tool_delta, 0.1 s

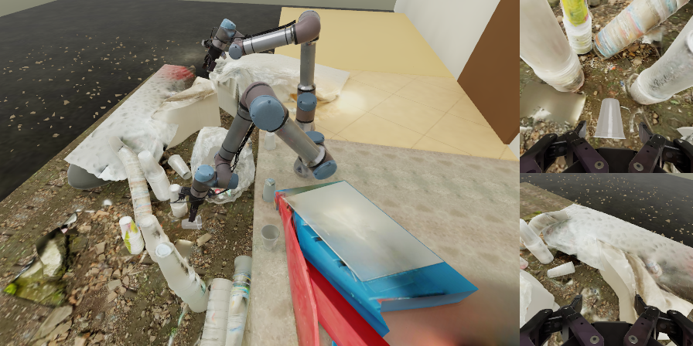R -339 677 1597, -54 83 -12, -32 -8 95, 87. L -340 1065 809, -34 94 -1, -3 0 100, 88. Camera 1171, 0 69 72, 100 0 0

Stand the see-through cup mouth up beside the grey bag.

R500500500500500500501 L496498507500500500499
